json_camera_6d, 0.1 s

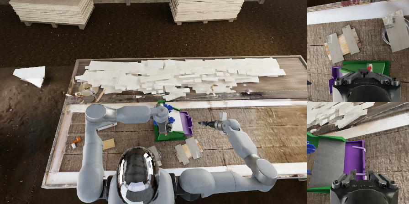R 371 167 1378, -42 4 91, 90 17 41, 27. L 106 219 1249, 24 51 82, -97 16 19, 0. Camera 1412, 2 -55 -84
{"right": {"position": [0.371, 0.167, 1.378], "rotation": [0.135, -0.985, 0.105, 0.896, 0.167, 0.411], "gripper": 0.027}, "left": {"position": [0.106, 0.219, 1.249], "rotation": [0.038, 0.844, -0.535, -0.969, 0.162, 0.187], "gripper": 0.000}}

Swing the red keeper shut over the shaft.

{"right": {"position": [0.372, 0.165, 1.374], "rotation": [0.135, -0.985, 0.104, 0.897, 0.166, 0.409], "gripper": 0.028}, "left": {"position": [0.089, 0.215, 1.253], "rotation": [0.040, 0.842, -0.538, -0.969, 0.163, 0.183], "gripper": 0.000}}
